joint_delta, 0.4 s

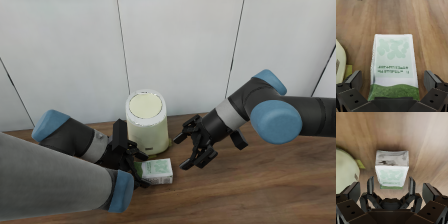R joints -193 -88 126 -115 -46 71, 441 -40 90, 0 71 -70, -100 0 0, 85. L joints -200 -73 132 -169 -131 62, 442 55 31, 1 -70 -71, -100 0 0, 85. Camera 41 51 569, 77 -11 -63, -15 -99 0

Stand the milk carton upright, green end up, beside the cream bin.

R500500500500500500501 L497506501491501496471
